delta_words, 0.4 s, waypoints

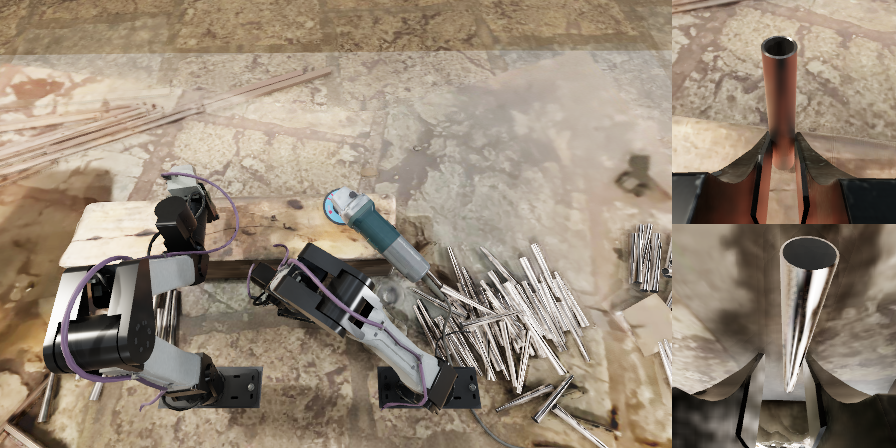R -65 952 177, 8 100 0, 23 -2 97, 31. L -336 720 416, -17 27 95, 98 2 17, 18. Camera 808, -1 91 42, 100 1 0

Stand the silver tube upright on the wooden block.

R right 7 up 29 near 8 tipnear 2 tipright 1 open 1 L right 3 down 1 away 2 tipaway 4 cw 2 tipleft 1 close 18
